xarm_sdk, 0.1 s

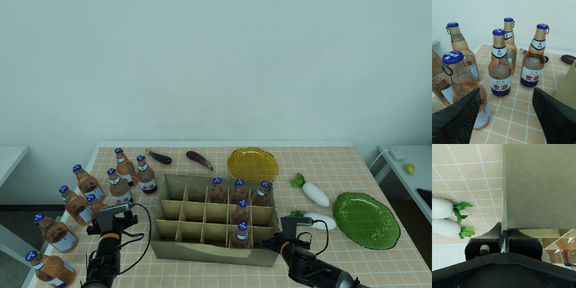R 270 -159 148, 63 -4 -77, 6 100 0, 4. L 341 383 198, 90 25 -36, 27 -96 -1, 64. Camera -51 59 905, 70 -1 -71, -1 -100 1
right.set_servo_cartesian([270.4, -159.2, 147.6, -180.0, 39.4, 176.5])
right.set_gripper_position(34)
left.set_servo_cartesian([340.5, 383.4, 197.8, -179.1, -69.1, 14.6])
left.set_gripper_position(544)

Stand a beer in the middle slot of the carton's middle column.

right.set_servo_cartesian([270.6, -159.0, 147.6, -180.1, 39.4, 176.4])
right.set_gripper_position(0)
left.set_servo_cartesian([331.3, 444.0, 190.1, -179.7, -68.5, 24.9])
left.set_gripper_position(548)
